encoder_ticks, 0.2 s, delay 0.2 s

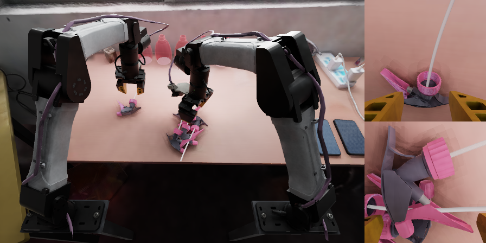R joints 35 131 107 -69 -5 -24, 343 -52 40, -9 3 -100, 86 -51 -9, 90. L joints -18 137 122 -81 -8 -22, 424 190 64, -5 16 -99, 4 -99 -16, 42. Camera -80 -6 558, 59 0 -81, 0 -100 0
2450,3543,3266,1266,1997,1771,90,1839,3606,3433,1130,1961,1803,42

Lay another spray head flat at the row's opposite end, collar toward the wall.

2447,3543,3265,1262,1996,1766,89,1829,3576,3474,1083,1957,1797,42
